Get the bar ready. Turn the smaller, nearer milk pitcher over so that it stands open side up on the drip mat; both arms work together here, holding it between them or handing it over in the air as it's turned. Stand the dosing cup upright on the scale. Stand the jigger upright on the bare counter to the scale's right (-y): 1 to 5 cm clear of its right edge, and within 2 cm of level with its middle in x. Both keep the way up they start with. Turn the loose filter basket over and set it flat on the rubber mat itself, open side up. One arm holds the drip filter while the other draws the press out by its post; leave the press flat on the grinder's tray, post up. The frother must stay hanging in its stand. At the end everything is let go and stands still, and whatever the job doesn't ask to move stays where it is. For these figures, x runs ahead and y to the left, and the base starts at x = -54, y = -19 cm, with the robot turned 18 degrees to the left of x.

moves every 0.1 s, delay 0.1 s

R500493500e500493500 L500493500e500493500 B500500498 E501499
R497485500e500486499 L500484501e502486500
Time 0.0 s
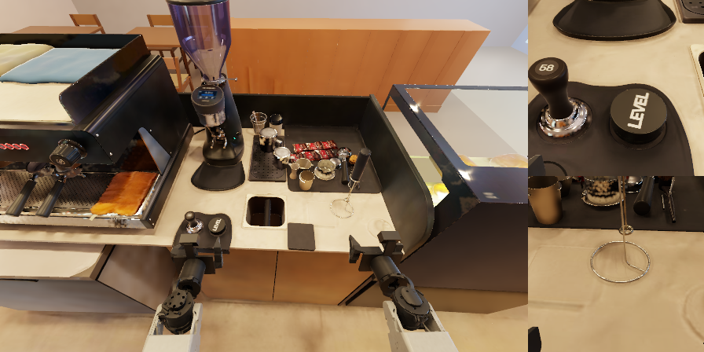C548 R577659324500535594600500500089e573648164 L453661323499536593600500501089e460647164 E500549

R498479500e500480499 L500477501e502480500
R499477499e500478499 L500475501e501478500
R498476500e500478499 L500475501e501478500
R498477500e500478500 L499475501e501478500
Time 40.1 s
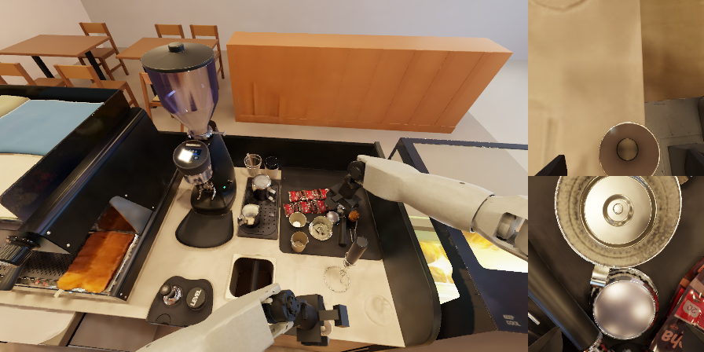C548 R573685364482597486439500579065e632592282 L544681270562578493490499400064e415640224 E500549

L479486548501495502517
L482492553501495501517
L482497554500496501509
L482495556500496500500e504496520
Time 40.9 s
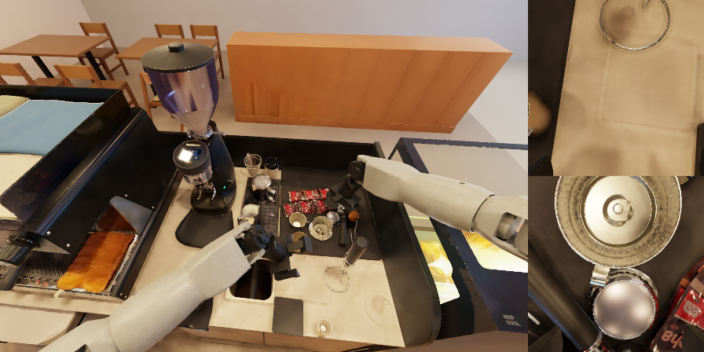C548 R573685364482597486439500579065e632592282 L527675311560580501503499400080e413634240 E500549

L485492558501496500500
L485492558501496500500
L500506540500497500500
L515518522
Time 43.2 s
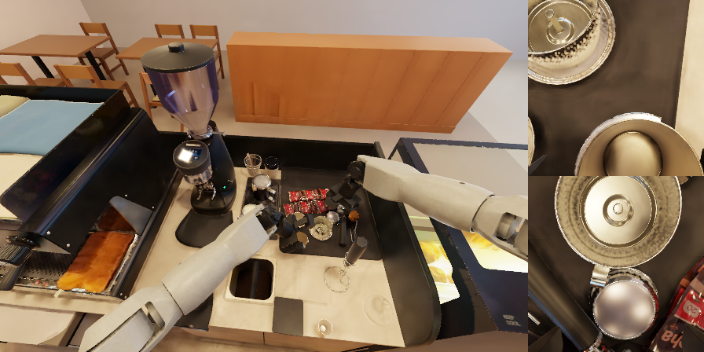C548 R573685364482597486439500579065e632592282 L537692337560580506510500400080e433638253 E500549

L505503498
L502501499500499500468
L501500499500499500468
L502499498499500499482
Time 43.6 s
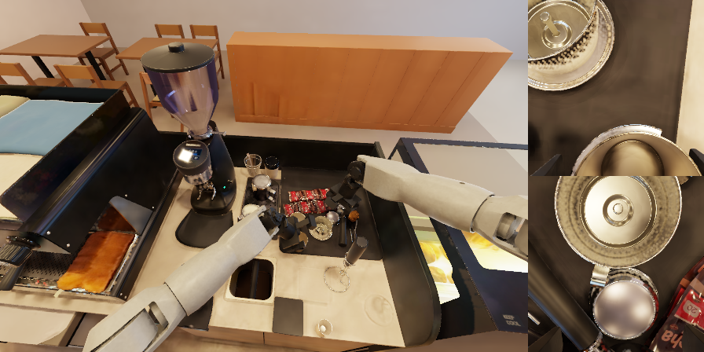C548 R573685364482597486439500579065e632592282 L538694337560579506510500400064e434638253 E500549

L502499498499500499489
L502500498499500500489
L502500498500500500489
L501499500
L501499499
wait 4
L500475500
L500452500
L500437501
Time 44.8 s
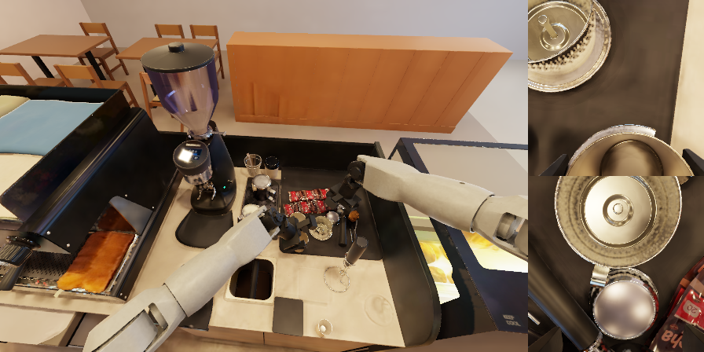C548 R573685364482597486439500579065e632592282 L540691335560580505510499401061e434638253 E500549

L498432508
L492438508
L493444501
L491465480
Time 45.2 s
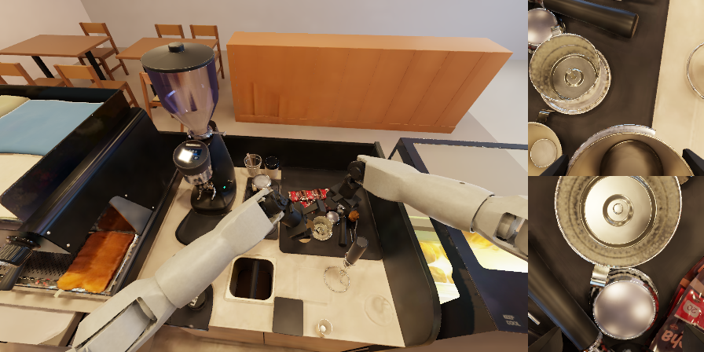C548 R573685364482597486439500579065e632592282 L541667335561579506510500401061e430635256 E500549

L488484464501502500490
L483503449
L481513443498502501490e473506457
L480514441498503501490
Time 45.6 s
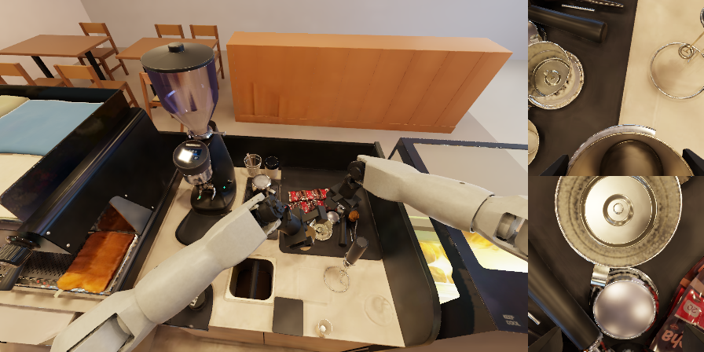C548 R573685364482597486439500579065e632592282 L537661321562578506508501400061e422635249 E500549

L481511443499503500490
L481510445500502501490
L481510445500502501490
L482511446500503501490
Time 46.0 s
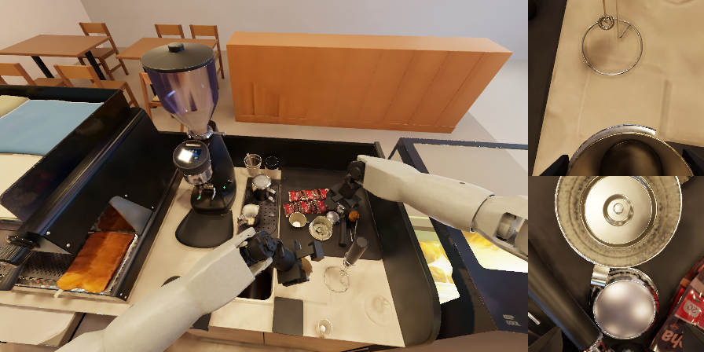C548 R573685364482597486439500579065e632592282 L532665298562579502505500400061e412636233 E500549

L482513447500503501490
L486522461e485495464
L490529474e493498470
L494539488
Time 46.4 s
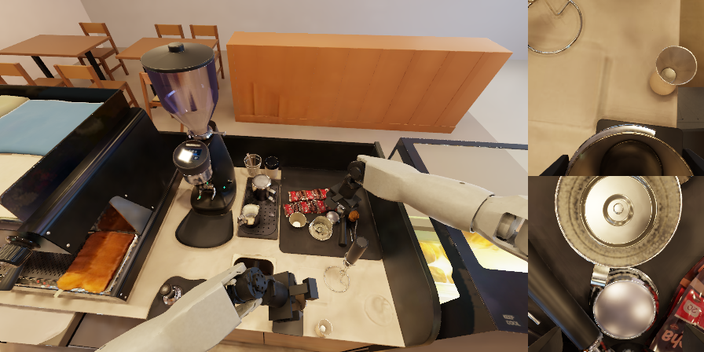C548 R573685364482597486439500579065e632592282 L526673280561579501501500400061e404634218 E500549

L496542497
L497531503
L499518503
L501508502
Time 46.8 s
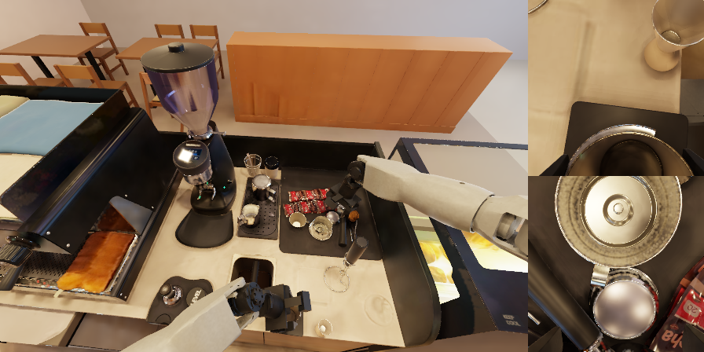C548 R573685364482597486439500579065e632592282 L524688278560580500502499400061e405635213 E500549

L500507503
L499504502
L498502502
L499500502500501500528
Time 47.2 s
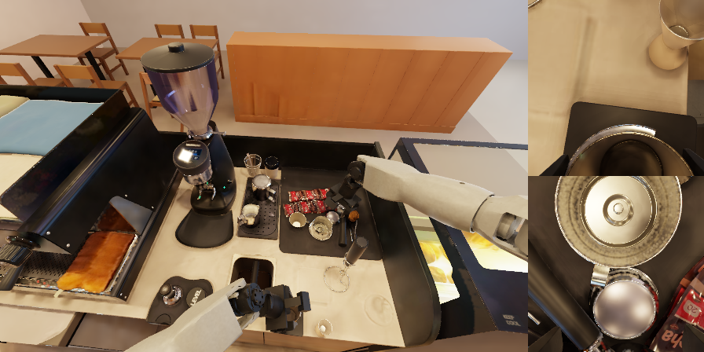C548 R573685364482597486439500579065e632592282 L525691278560580501502499400061e406635213 E500549

L499499502500501499528
L499498502500500500520
L498499502
L498498503
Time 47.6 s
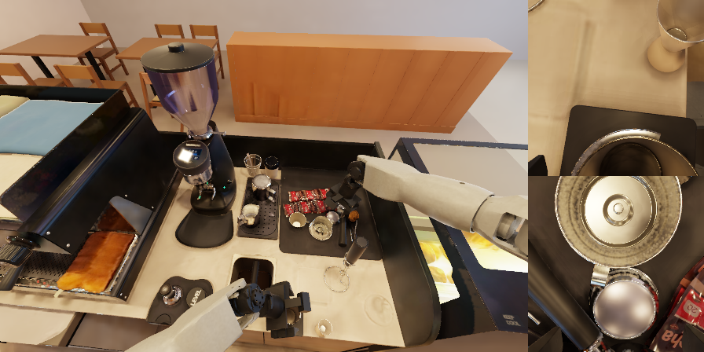C548 R573685364482597486439500579065e632593282 L525691278561579500501500400086e405635213 E500549

L498498503
L499499501
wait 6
R497517500 L490477501
R495535500 L480456502
R493536496 L478448507502502497500
R491528492 L477457512502502496500
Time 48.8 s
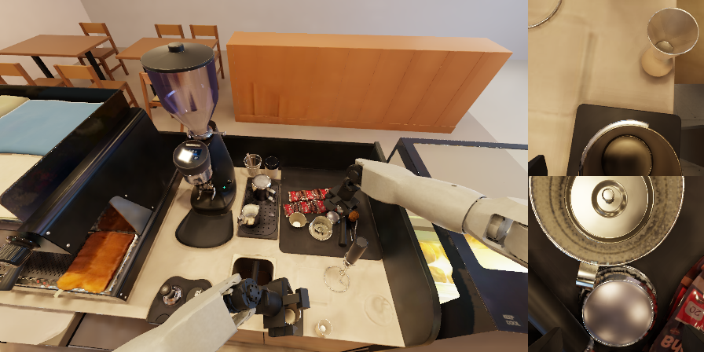C548 R574692365482598487439499580065e629595283 L522680279562578500501499400086e402633213 E500549

R493518496 L484471517501505490500
R496515500 L491479521502508484500
R499510501501506500500 L492485526502507483500
R501506501501512500500 L490487527501507484500
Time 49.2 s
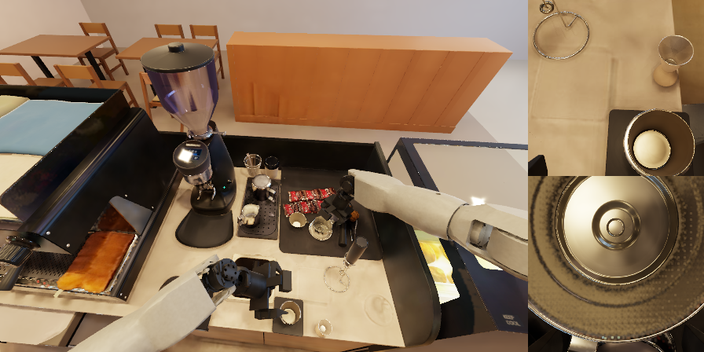C548 R571701362482597487439500580065e625600283 L517668286575566496493502400086e396628216 E500549

R504503500500517500500 L492485527501508484500
R506500501500519500500 L492484529502507483500
R507498503500520500500e507506489 L493483530502506483500
R508499502500520500500e507507489 L495484528502507483500
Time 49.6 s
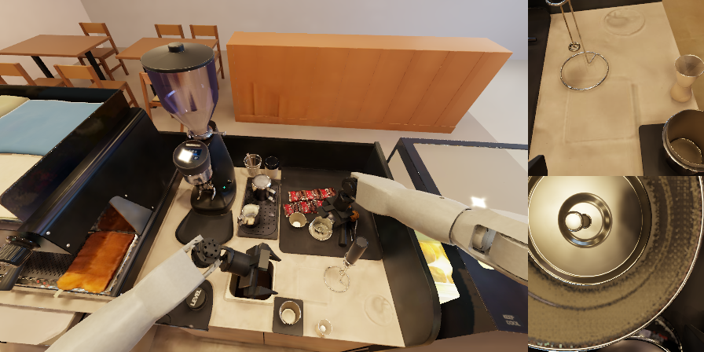C548 R572702364479598492460499592066e627601281 L512662297587547487483506402086e396628220 E500549

R507502499499517500500 L496483527502507482500
R506502497499513499500 L495482529502507482500
R503500498499507499500 L495482530502507482500
R502500498499504500500 L495482531502507483500e527512523
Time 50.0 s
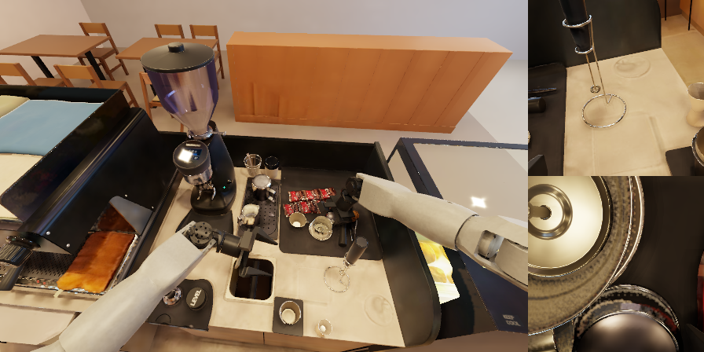C548 R574702365478598497480499598066e628603278 L509656307594524477474513404086e402631227 E500549

R501500498500502500482 L498485524502505486500
R501500498500501500482 L501489517501503490500
R502499498499501500486 L502494507500502495500
R502499499499501500487 L501497503
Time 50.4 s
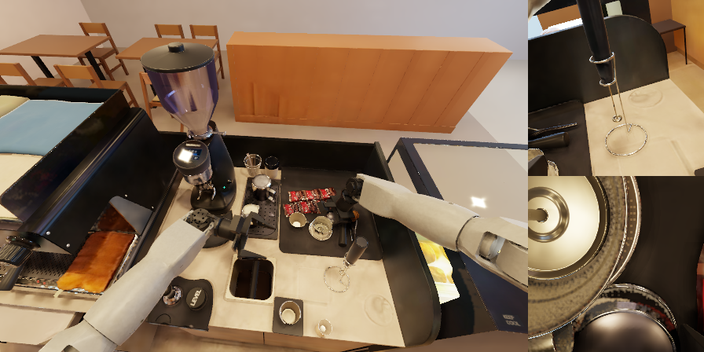C548 R574702365478597498482498598061e629604277 L507651315595509471470519407086e409634233 E500549

R502500498499500500487 L501498500
L501498499
L501498500
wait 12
R501483506 L502494503494499496500
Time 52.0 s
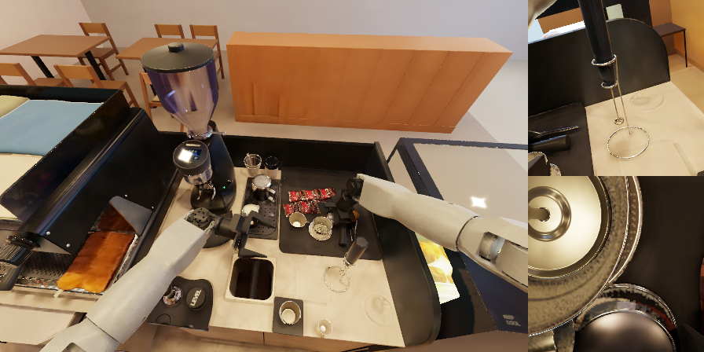C548 R574702364477597497482499598061e629603277 L508651316595508471470520407086e410635234 E500549

R501468513 L504489506487497492500
R503458519 L505489508484497491500
R503453526 L505490507484497491500
R495453518504500505490 L504490507484497492500
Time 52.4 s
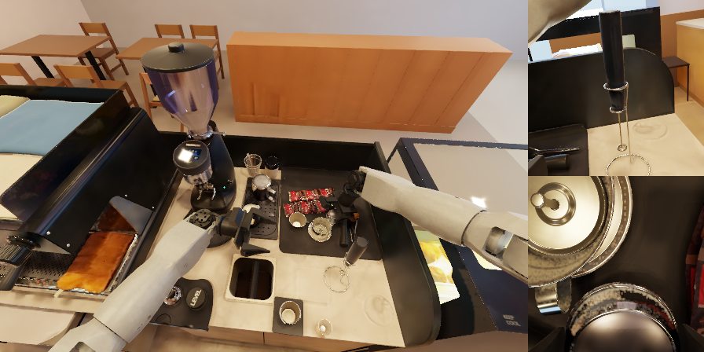C548 R575693366478597494482502598061e631600278 L509646318596492474475507404086e413636234 E500549

R486455506504499510490 L504490507484497492500
R480458494503497514490 L504490507484496491500
R478461487503496517490 L505489508484496491500
R476461483504496518490 L505490507484497491500e508505494
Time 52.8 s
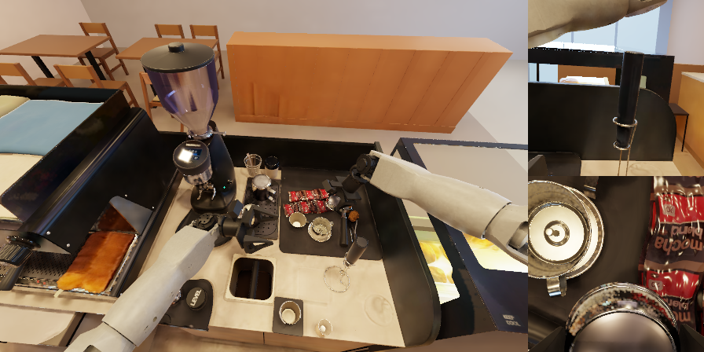C548 R569675367464593497480495598061e637595276 L511641321595475483479488403087e417639232 E500549

R477461483504497518490 L505490507484497491500
R477461484504497518490 L504490508484497492500
R476461485504497518490 L505491506484497492500
R475461484504496518490 L505490506484497491500
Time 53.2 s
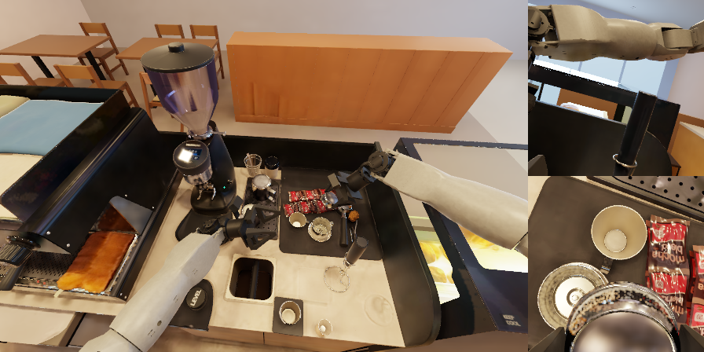C548 R560660360441581498477486596061e645594269 L513637325592460495481469407087e421642229 E500549

R475460484504496518490 L505488506485497490500
R475460485504497518490 L506488506485497491500
R475459485504497518490 L505489506484497491500
R474459484503497518490 L505489505484497491500
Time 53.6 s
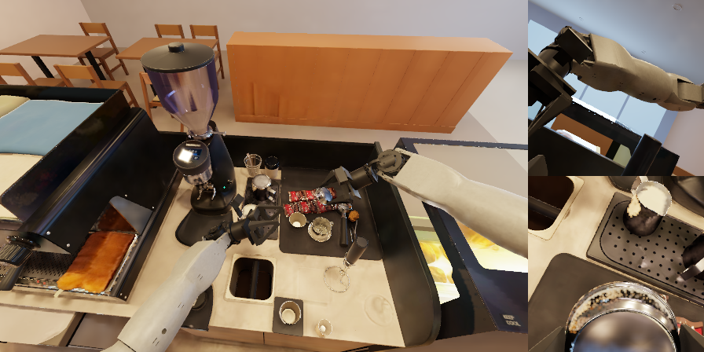C548 R551644353423563497477476594061e649594264 L515633329585449510480451415087e426645224 E500549

R474459484503497519490 L505489505484497491500
R474460484504497519490 L506489505485498490500
R475460484504497518490 L505488505485498490500
R475460483503497518490 L505488506484497491500
